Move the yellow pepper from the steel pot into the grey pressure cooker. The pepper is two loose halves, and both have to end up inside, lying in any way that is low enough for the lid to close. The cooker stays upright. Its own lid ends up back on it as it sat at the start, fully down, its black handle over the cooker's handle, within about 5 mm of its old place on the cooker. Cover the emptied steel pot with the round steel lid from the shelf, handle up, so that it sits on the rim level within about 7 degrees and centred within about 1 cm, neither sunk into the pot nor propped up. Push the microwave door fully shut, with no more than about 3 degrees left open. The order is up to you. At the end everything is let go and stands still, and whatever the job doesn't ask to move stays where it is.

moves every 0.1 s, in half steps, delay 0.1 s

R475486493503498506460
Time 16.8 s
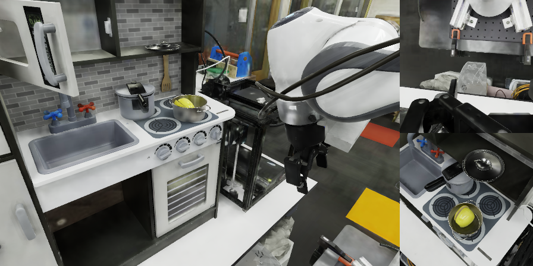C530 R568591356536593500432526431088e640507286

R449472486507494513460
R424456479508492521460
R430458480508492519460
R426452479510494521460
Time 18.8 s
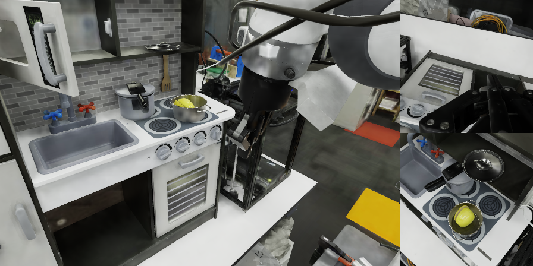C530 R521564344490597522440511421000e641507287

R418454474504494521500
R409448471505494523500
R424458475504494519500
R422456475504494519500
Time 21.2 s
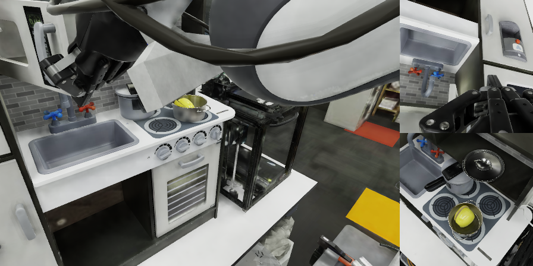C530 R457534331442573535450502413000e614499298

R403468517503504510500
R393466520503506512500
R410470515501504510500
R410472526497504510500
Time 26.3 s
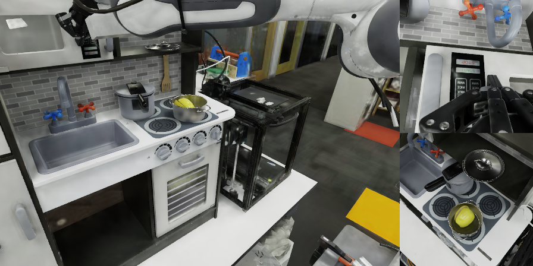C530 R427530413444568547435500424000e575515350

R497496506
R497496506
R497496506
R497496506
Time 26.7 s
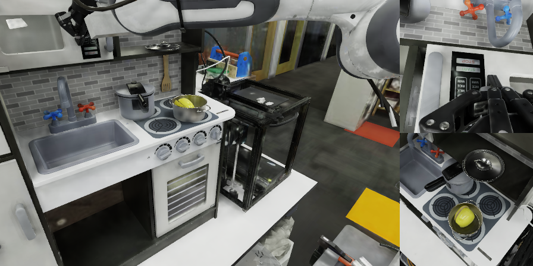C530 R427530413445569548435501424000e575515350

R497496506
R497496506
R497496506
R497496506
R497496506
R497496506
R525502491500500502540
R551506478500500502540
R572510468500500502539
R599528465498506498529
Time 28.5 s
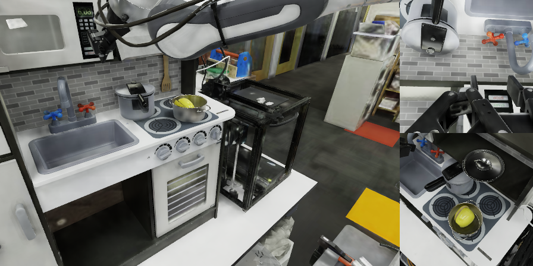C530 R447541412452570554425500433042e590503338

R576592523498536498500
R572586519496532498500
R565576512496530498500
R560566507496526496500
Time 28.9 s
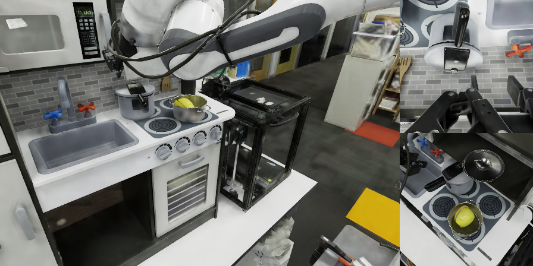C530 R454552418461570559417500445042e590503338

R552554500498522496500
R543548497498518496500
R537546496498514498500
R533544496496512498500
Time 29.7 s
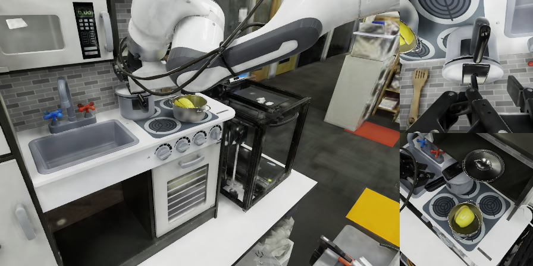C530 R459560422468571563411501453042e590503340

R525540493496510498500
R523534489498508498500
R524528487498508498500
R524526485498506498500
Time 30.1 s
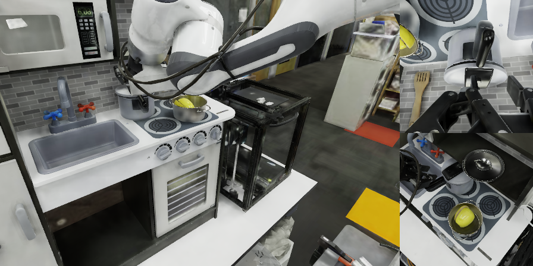C530 R459561423469571563411501454042e590504340

R524524485496506498500
R524526485496506498500
R524526485496506498500
R524526485496506498500
R524524485496506498500
R524524485496506498500
R524522487498506498500
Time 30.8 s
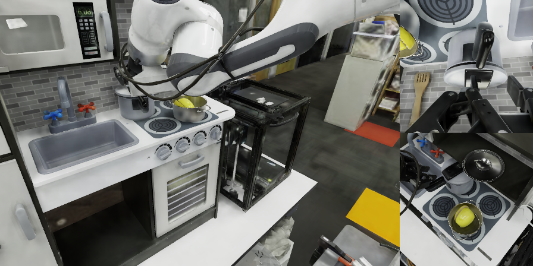C530 R459562423469571563411501454042e589504340

R522518486498506500500
R522516488498506500500
R522514488498506500500
R520512488
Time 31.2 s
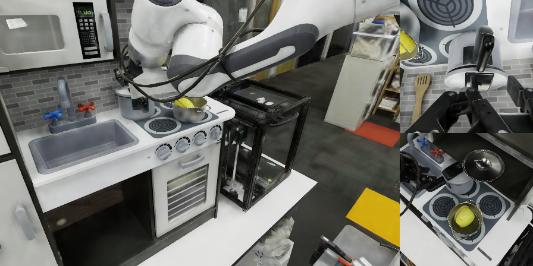C530 R459563423469572563411501455042e589504340

R520512488
R520512488
R520512488
R520512488
R519510490
R517504492
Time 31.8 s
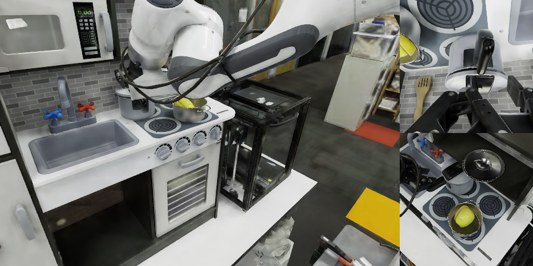C530 R460565422470572562410500456042e590504340

R515500496
R510498499
R508498501
R504500502
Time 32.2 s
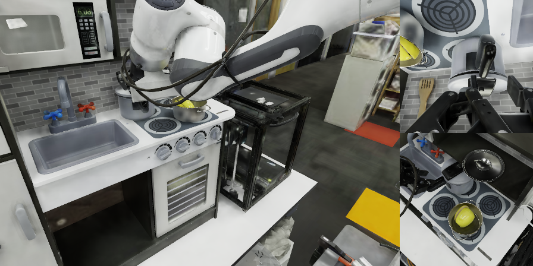C530 R461565421471572563410501457042e590503339

R504500502
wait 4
R496516518498502500500
R490532533496504500500
R483542538494504499500
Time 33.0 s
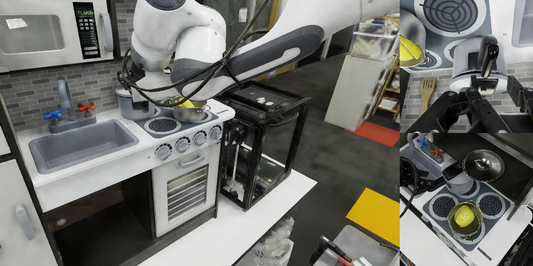C530 R462565422472572563409501458042e590503339

R475546539494502499500
R470534535
R467522526
R468510518
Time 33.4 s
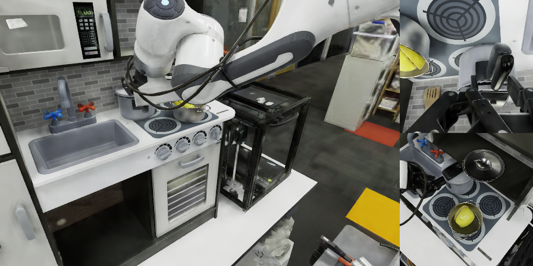C530 R463571426474574562408501460042e589505342

R470504513
R473500511500500502460
R473500509500500500460
R477500507500500500462
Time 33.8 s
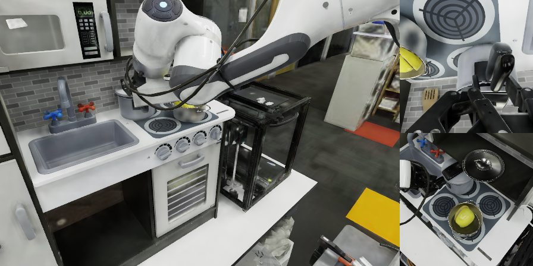C530 R462572427473574562408501460033e588505344

R481502508500498500473
R485502508500498500483
R487502509500498500486
R487502509500498500486
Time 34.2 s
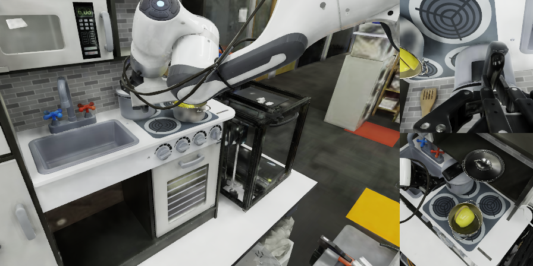C530 R461572427473574561408500460014e587506345

R487502509500498500486
R487502509
R487502509
R489502507
R491502505
R496496498
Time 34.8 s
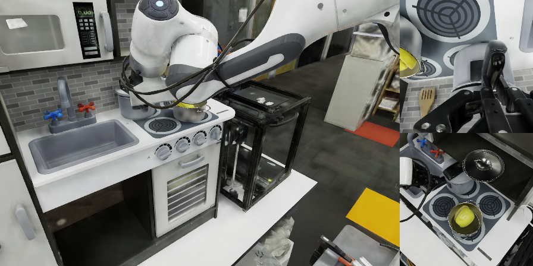C530 R460572428473574561408500460014e587506345

R501490490502498498490
R508464483506498501490
R513440475510498503490
R537442456510498503490
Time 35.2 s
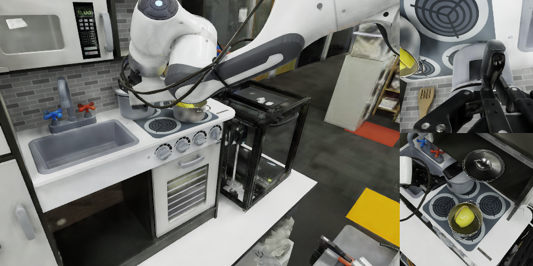C530 R459571427473574561409500460014e587506345

R560456439506498501490
R580480421
R574494432
R584502433
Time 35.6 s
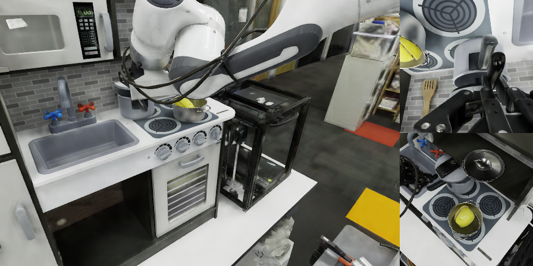C530 R464564419472572563409500459014e592502336

R590504434
R597506429500498498490
R587504442
R590502440
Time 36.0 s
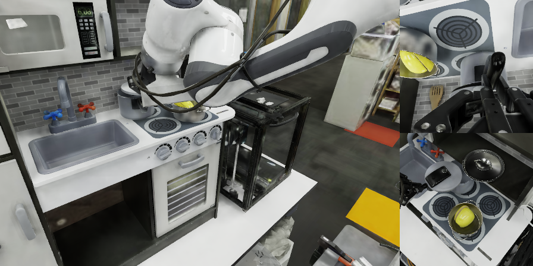C530 R471565411472573562409500459014e597499326

R592502436502500500490
R597506431
R583504441
R586502440
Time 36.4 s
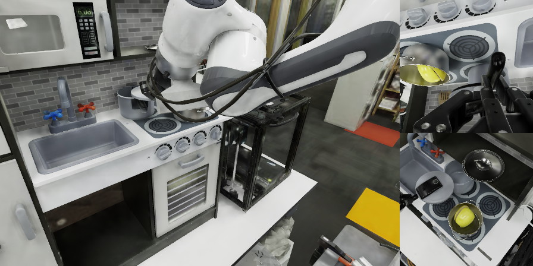C530 R481565402473574562409500459014e604498313

R586504436502500500490
R593506430
R579504443
R574526450
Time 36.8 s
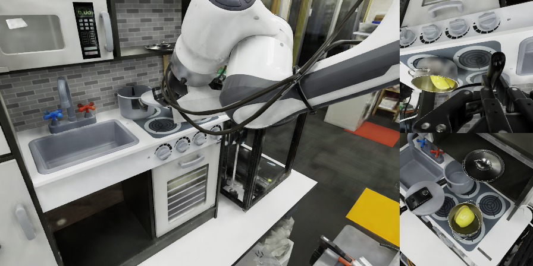C530 R489565394474574561408501460014e610498303

R570550456500500500490
R565568459
R543582477
R523590493
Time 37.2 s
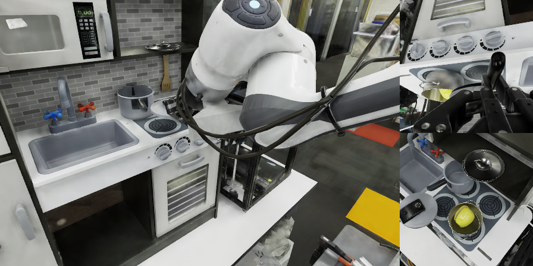C530 R496572387475575561409502459014e615499297

R509590505
R485574522
R470556533
R461540538
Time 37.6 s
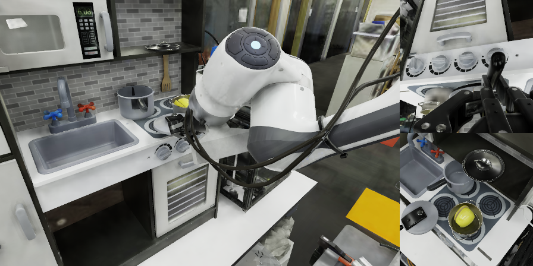C530 R496582388475575561409502459014e613499297

R466524530
R465516526
R467512522
R469512521
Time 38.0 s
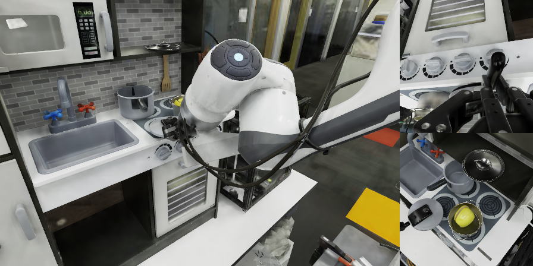C530 R492586392475575561409502460014e606498303

R474512519
R478512518
R480512518
R480510516
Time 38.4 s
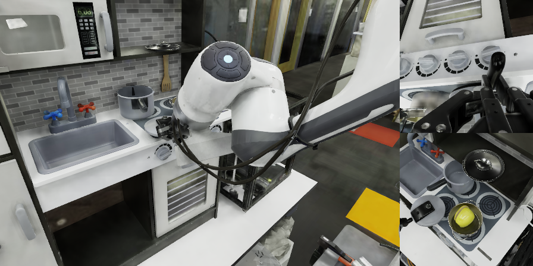C530 R488587394474575561409502459014e603498308

R482510516
R486510512
R493508509
R497506506
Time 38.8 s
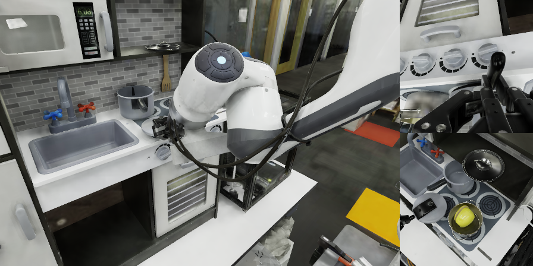C530 R486588395473575561409501459014e602498311

R500504504
R502504504
R504504504
R504504504
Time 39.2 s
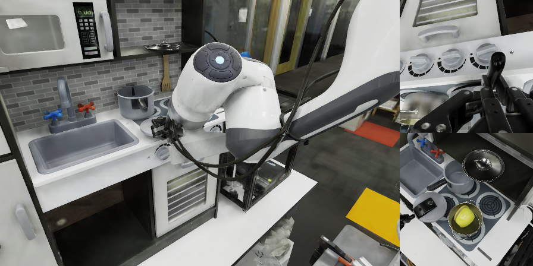C530 R485588395473575561409501459014e601498311

R504504504
R504504504
R504504504
R505504505
R504504504
R504502502
hold
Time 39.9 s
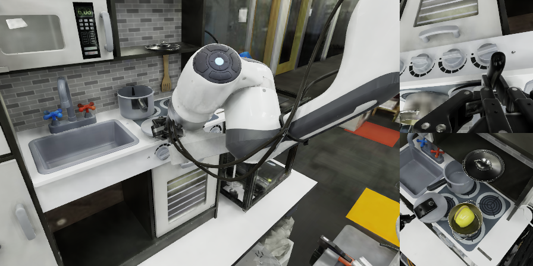C530 R486588396474575561409501459014e601498311

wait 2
R502510500
R504518502498500498490
R504522502
R504524502496500496490
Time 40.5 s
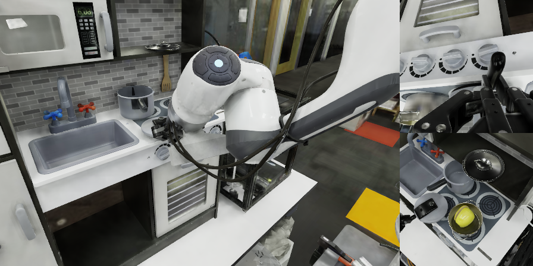C530 R486589396474575561408501460014e601498312

R504520500
R502516500
R502510500498502498526
R502510498498502498526
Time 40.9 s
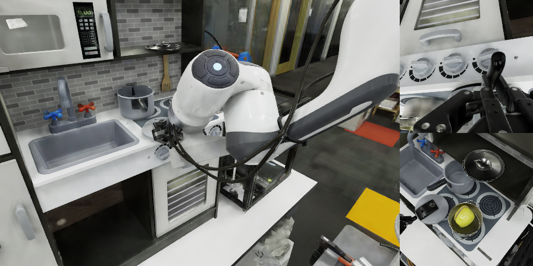C530 R486591396474575561409502459014e600498313

R502510498498502498526
R502508500498500498516
R502506500498500498506
R502504500
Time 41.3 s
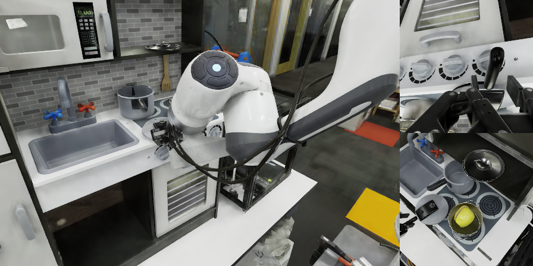C530 R486592396475576560409502460041e600498314

R502504500
R502504500
R504504500
R504504500
R504504500
R504504500
R506460503
R507414505496498496500
R510404531491492493530
R516412552489486491529
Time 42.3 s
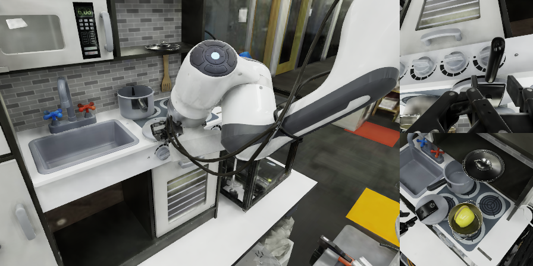C530 R486587398476578558409501460043e601498313

R522436569485482488526
R516468550487486490517
R512482554483484490507
R505488557481482488500
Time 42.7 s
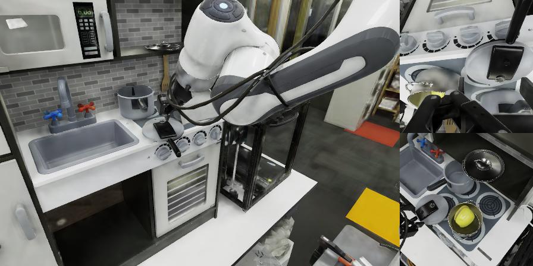C530 R490577409476582552411504454071e603497315

R504484569477478487500
R499486556483484492500
R497486560481482492500
R498486564479482489500
